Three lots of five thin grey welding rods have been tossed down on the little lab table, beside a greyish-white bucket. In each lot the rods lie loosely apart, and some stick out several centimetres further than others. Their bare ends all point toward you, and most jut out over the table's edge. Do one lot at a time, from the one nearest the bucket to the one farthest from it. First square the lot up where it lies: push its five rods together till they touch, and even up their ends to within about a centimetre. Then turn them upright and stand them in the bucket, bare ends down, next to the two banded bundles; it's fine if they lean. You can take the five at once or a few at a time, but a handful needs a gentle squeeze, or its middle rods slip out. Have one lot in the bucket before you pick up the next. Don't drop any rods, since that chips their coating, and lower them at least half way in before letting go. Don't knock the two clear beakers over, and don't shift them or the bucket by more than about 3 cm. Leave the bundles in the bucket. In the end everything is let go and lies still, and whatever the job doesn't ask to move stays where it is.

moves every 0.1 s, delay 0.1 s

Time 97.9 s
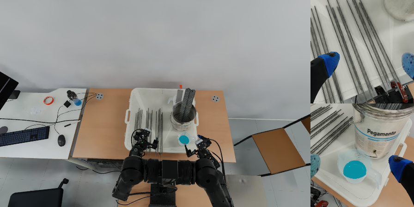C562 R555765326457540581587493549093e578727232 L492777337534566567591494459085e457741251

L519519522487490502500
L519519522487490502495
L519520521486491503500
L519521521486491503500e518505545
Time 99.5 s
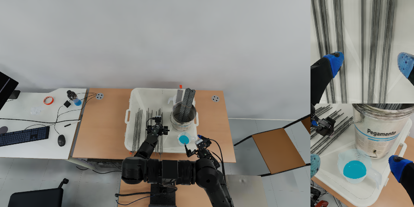C562 R555765326457540581587493549093e578727232 L503805354501595532600501496074e478746290

L503503502
L502501501
L503500500
L503499501
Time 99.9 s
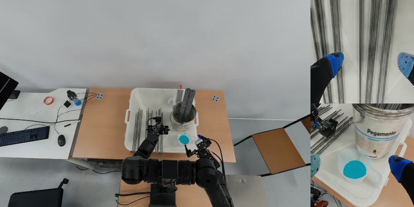C562 R555765326457540581587493549093e578727232 L504807355499595531600502497074e478745292

L504499500
L504499500
L504499500
L503500500
L503500500
L502500500
L502499500
L502499500
hold
L504506500
L506511500
L507512499
L506508499
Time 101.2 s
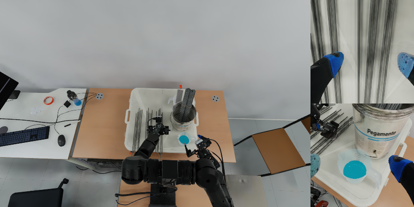C562 R555765326457540581587493549093e578727232 L504809355499595531600502497074e479745293

L504506500
L503506500
L503507500e498498506
L503507500e497497506
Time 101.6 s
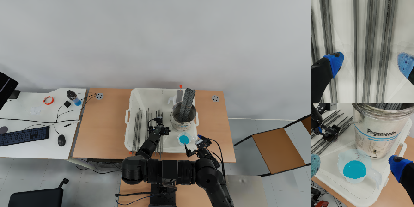C562 R555765326457540581587493549093e578727232 L506812354500595531600501498074e481744294

L499507501
L498504501500500500494
L499503498499500500494
L500503497499501500488
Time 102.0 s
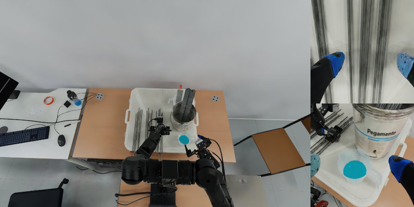C562 R555765326457540581587493549093e578727232 L507813356501595533600501497071e481743295

L501502497499501500488
L500502497499500499488
L501502497499500499488
L501502497499500499488
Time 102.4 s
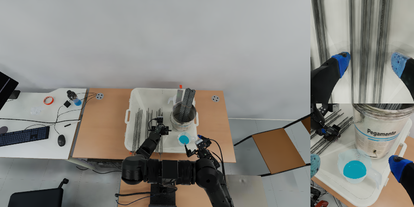C562 R555765326457540581587493549093e578727232 L507813356501594533600501497054e481743295

L501502497499500500488
L501502497499500500488
L501502497499500500488
L500502497499500499488
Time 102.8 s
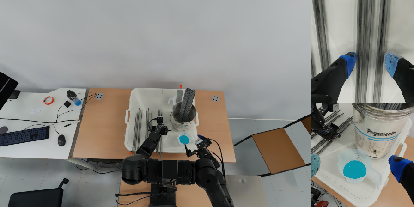C562 R555765326457540581587493549093e578727232 L507813356500594533600501497037e481743295

L500503497499500499488
L501502497499501499488
L501502496499501500488
L501502496499500500490
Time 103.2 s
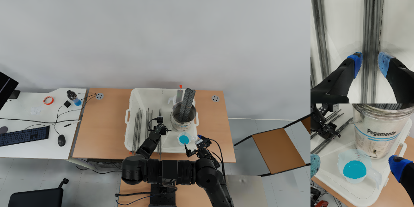C562 R555765326457540581587493549093e578727232 L507813356501594533600501497020e481743296

L500503496498500500494
L501503496
L500502497
L500502497
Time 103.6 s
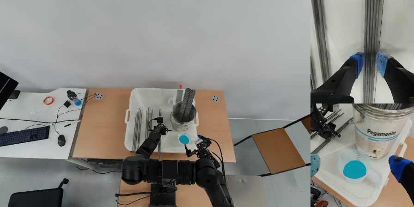C562 R555765326457540581587493549093e578727232 L507813356501595533600501497017e481744295

L500502497499500500506
L500503496
L500503497
L500502497
L500502497
L500502497
L500502497
L501502497
L501502496
L500502497
L501503497
L501502496
L500502496
L500501489
L499500481
L497500475
L497501474
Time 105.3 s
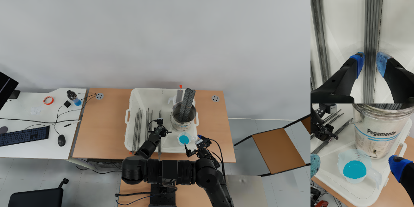C562 R555765326457540581587493549093e578727232 L507813352501595531600500497017e479745292

L498501476
L498501479
L498501487500500500514
L499501494500500500511
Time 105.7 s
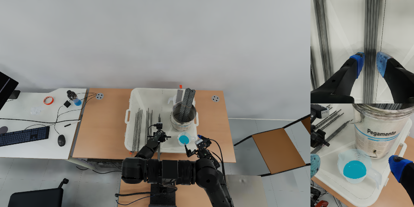C562 R555765326457540581587493549093e578727232 L506813344501595532600500497019e475747285

L500501498500500500506
hold
L499501498
L499501498
L499491495501505500511
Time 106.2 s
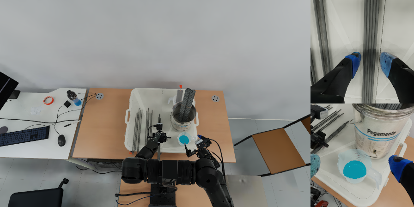C562 R555765326457540581587493549093e578727232 L506813343501595532600500497027e474748284

L499482491503510499511
L500480488506516498517
L502483484506519498511
L503491481506520499510
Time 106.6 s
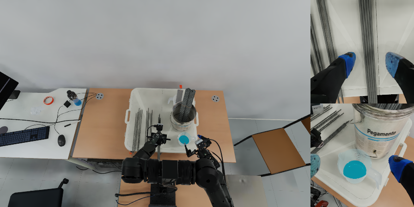C562 R555765326457540581587493549093e578727232 L506806340508593536598498482044e468748280

L504496481507520499505
L504500481506520498508
L503500481506520498505
L503499482506519498507e484495485
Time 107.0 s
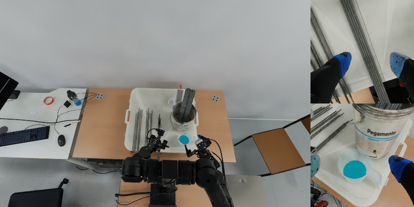C562 R555765326457540581587493549093e578727232 L507804334521589541589499455054e459746275

L503500482506519499505e485494487
L504500482506519498507
L502499483506520499505
L503500482506520499507
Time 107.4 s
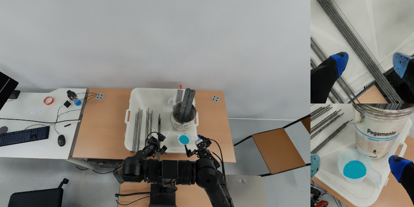C562 R555765326457540581587493549093e578727232 L509804328535584542574502433063e452744271

L503500483506520498505
L503500482506520498507
L502500482506519499505
L503500482506519499507
